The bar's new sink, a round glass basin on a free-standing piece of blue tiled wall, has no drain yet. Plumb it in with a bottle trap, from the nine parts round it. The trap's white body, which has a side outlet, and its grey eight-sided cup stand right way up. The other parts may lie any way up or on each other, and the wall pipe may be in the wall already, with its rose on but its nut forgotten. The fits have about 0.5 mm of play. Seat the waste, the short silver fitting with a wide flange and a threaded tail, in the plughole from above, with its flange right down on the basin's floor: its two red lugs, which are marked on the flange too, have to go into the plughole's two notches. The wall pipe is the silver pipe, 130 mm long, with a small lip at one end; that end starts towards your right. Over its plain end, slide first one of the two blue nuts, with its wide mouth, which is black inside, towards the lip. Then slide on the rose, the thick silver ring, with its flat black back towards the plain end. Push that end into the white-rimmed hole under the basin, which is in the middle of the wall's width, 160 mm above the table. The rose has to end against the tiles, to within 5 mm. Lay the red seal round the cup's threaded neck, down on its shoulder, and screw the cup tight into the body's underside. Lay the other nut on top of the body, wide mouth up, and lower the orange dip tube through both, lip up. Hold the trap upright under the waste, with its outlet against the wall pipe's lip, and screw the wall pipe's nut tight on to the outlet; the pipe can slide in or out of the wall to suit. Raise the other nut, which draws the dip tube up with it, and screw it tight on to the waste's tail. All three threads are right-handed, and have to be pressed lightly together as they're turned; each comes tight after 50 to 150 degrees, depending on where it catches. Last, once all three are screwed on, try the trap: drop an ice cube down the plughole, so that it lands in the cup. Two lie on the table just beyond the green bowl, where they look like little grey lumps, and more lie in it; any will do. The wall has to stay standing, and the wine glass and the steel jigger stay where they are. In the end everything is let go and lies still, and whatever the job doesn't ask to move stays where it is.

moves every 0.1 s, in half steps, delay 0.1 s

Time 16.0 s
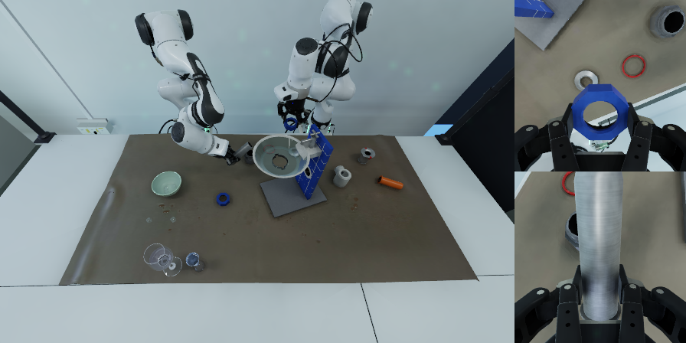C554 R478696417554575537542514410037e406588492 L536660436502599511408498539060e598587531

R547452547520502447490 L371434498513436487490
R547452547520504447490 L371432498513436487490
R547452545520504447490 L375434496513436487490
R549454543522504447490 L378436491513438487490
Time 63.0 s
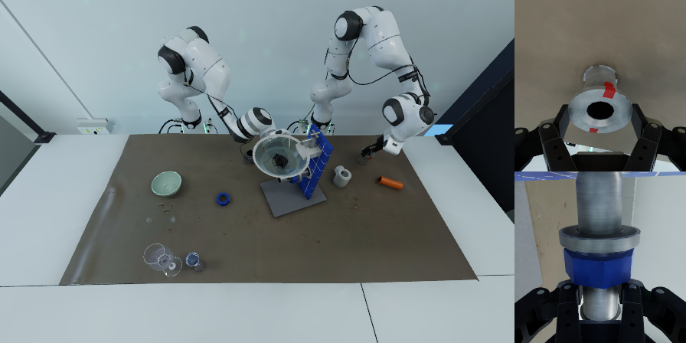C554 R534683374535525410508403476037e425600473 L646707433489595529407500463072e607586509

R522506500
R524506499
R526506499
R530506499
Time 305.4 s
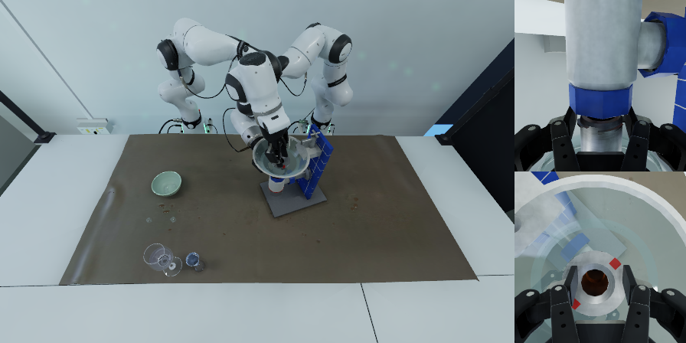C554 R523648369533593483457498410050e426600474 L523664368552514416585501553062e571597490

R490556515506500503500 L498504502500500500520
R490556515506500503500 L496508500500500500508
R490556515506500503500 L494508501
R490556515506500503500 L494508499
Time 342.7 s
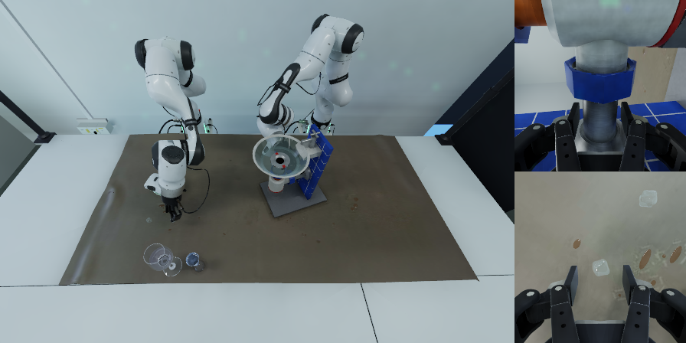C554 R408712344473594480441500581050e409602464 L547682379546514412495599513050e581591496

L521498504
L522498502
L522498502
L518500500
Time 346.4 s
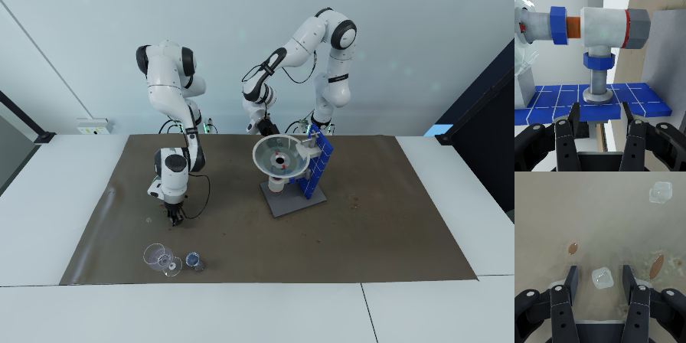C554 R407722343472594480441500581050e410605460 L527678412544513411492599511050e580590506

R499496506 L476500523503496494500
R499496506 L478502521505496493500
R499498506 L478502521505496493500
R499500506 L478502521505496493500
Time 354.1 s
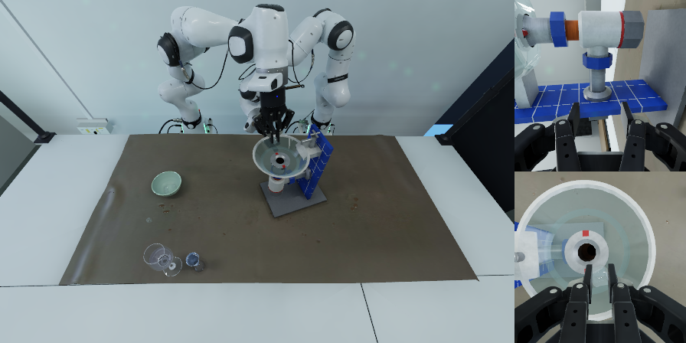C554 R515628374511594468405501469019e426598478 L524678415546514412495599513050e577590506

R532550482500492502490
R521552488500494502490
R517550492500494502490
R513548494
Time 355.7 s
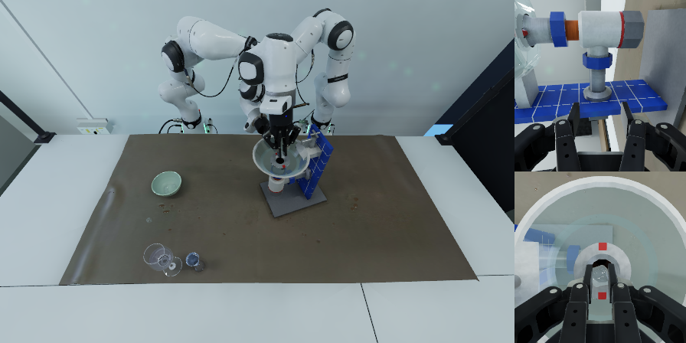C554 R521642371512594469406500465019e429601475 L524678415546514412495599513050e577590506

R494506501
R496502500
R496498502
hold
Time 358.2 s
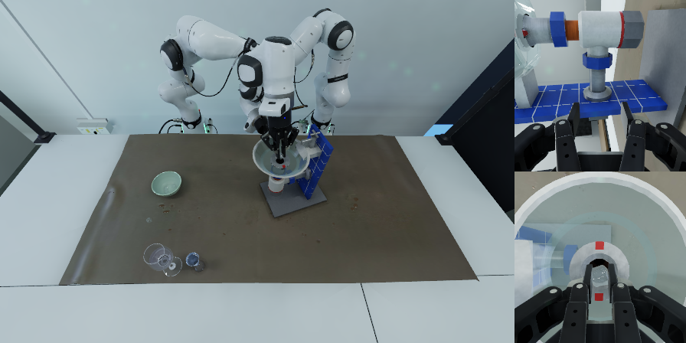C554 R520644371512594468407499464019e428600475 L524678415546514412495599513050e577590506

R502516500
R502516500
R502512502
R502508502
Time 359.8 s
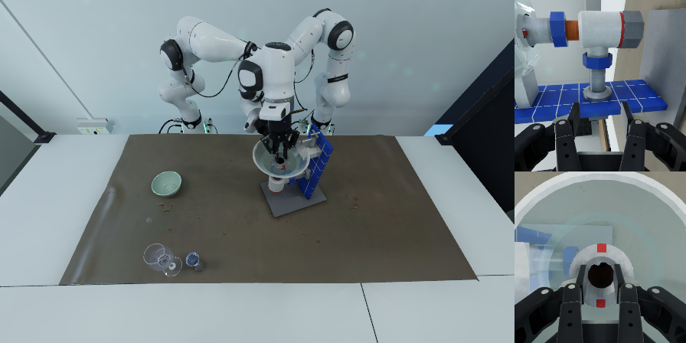C554 R521647371512594468407500464031e428600476 L524678415546514412495599513050e577590506

R498498502
hold
hold
hold
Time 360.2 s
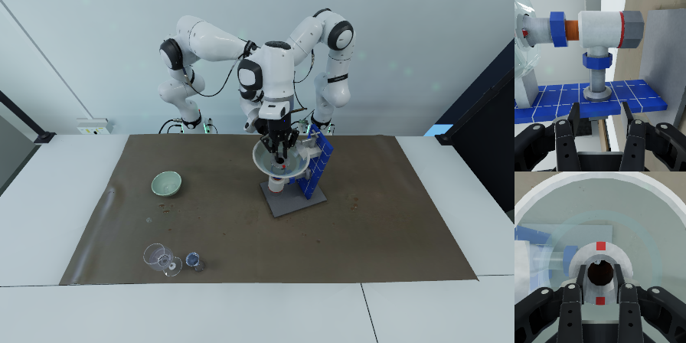C554 R521646371512594468407500465031e428600476 L524678415546514412495599513050e577590506

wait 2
R500470500 L500500500500500500537
R500440500 L500500500500500500537
R500438500 L500500500500500500537
R502422500 L500500500500500500526
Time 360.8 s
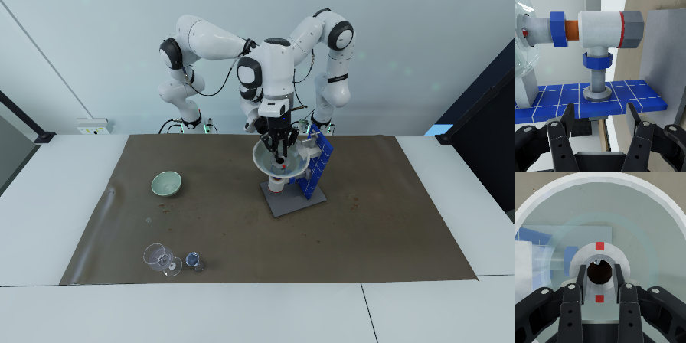C554 R520643371512594467406500465031e428600476 L524678415546514412495599513067e577590506

R504416502 L500500500500500500514
R508434499
R495440491502494502540
R482450480502494502540
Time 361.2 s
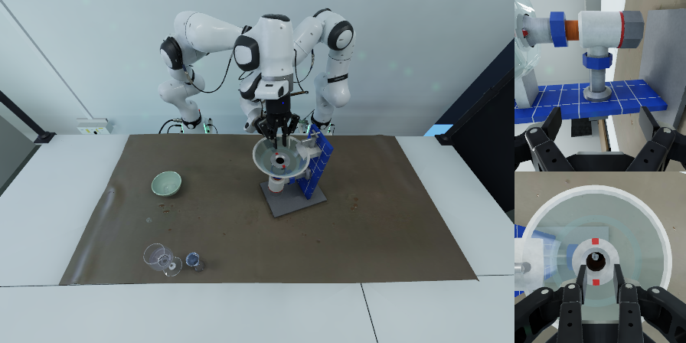C554 R518630373512594467406500467032e428600476 L524678415546514412495599513087e577590506

R456464469504494502540
R436476463504494502540
R427486462504494502529
R416490467504494502516
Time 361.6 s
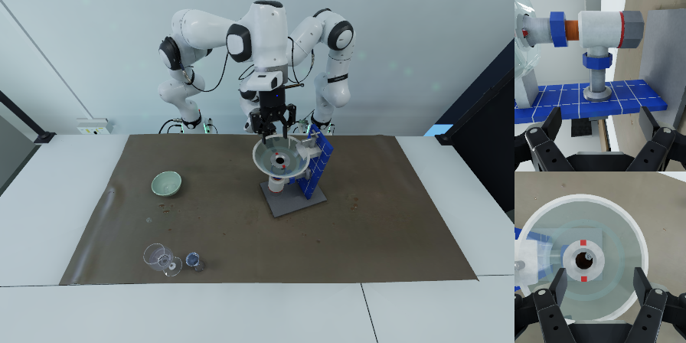C554 R512624370512594467406501467077e427600476 L524678415546514412495599513087e577590506

R409492476502494502500
R406492484502494502500
R402494487500494502500
R402494487500494502500
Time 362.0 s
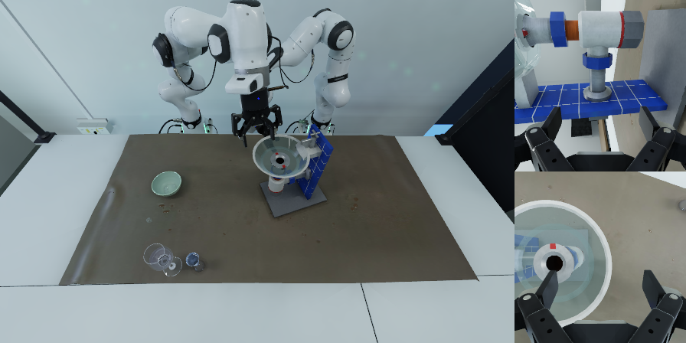C554 R499623364513594468406501467087e422597476 L524678415546514412495599513087e577590506

R408496488500494502500
R433500491500492502500
R445500494500492502500
R455502495500492502500
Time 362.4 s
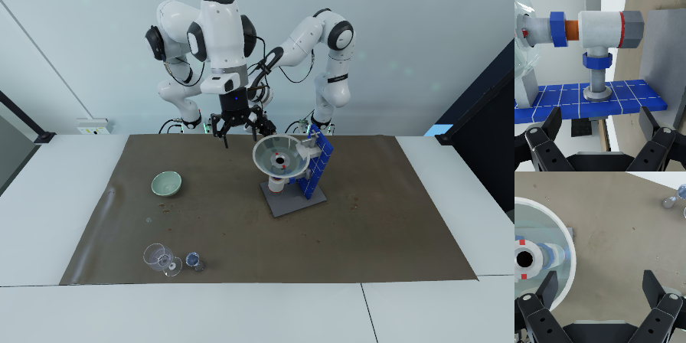C554 R486621361512594467405501467087e416594480 L524678415546514412495599513087e577590506

R461500494500492502500
R463500494500492502500
R469498495500492502500
R475498495500492502500
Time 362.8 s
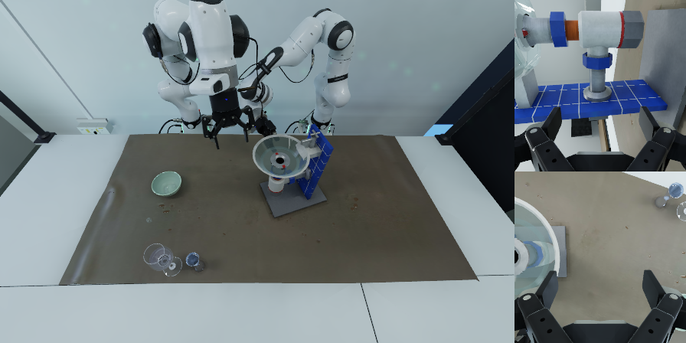C554 R480621360512594468406501467087e414593481 L524678415546514412495599513087e577590506

R479498496500492500500
R481498496500494500500
R479500496500494500500
R482498498500492502500
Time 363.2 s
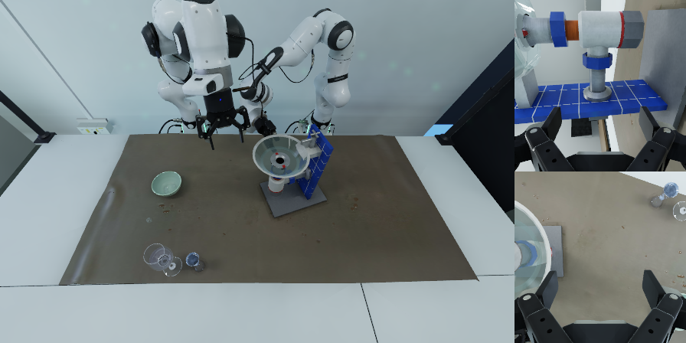C554 R477621359512594468405501467087e413592482 L524678415546514412495599513087e577590506

R488500499500492502500
R494500501500492502500
R498500502500492500500
R498500502500492500500
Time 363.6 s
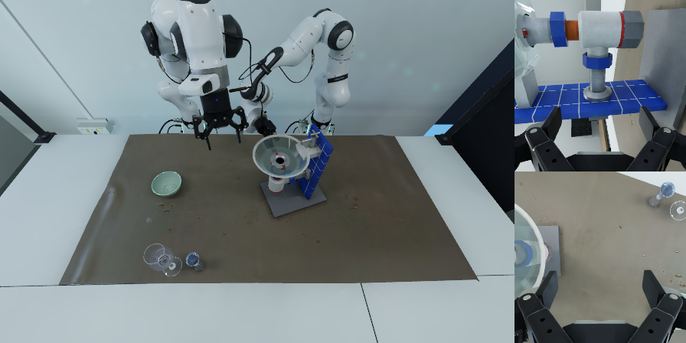C554 R475621359512594468405501467087e413592482 L524678415546514412495599513087e577590506

R498500502500492500500
R498500500500494502500
hold
hold
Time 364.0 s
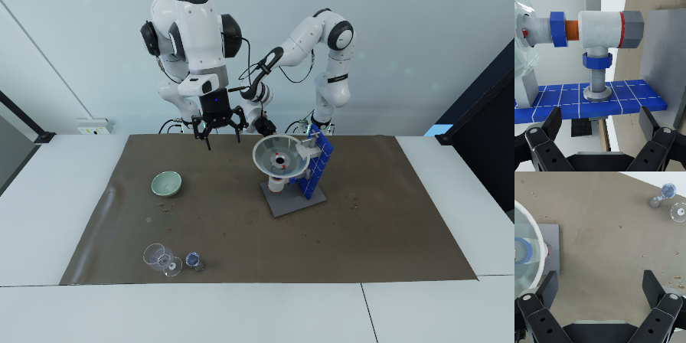C554 R474621359512594468406500465087e412592482 L524678415546514412495599513087e577590506

hold
hold
hold
hold
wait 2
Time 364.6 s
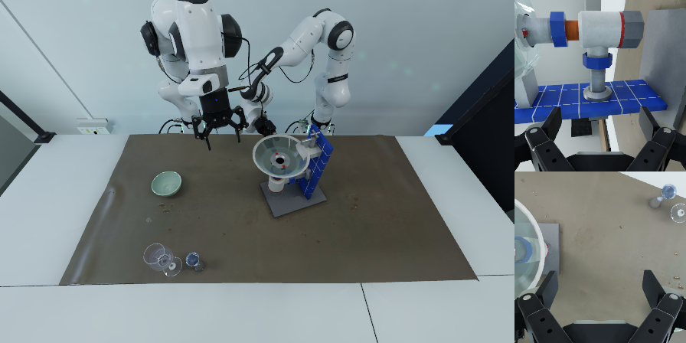C554 R475621359512594468407500464087e412592482 L524678415546514412495599513087e577590506

hold
hold
hold
hold
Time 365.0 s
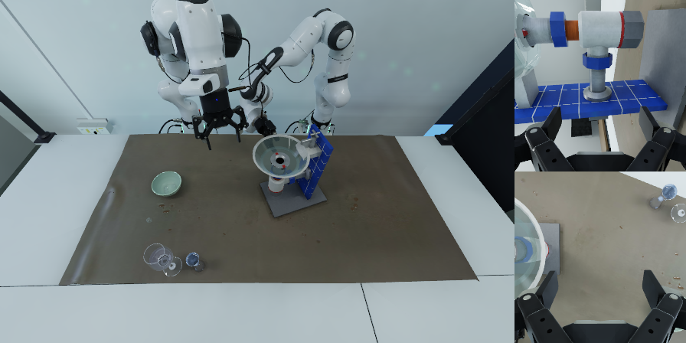C554 R475621359513594468407500464087e412592482 L524678415546514412495599513087e577590506

hold
hold
hold
hold
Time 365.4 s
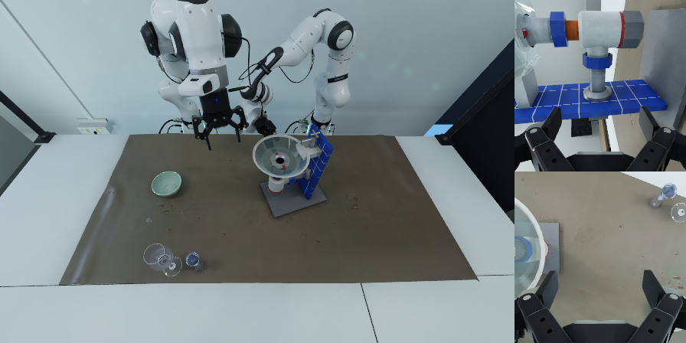C554 R475621359512594468407500464087e412592482 L524678415546514412495599513087e577590506

done
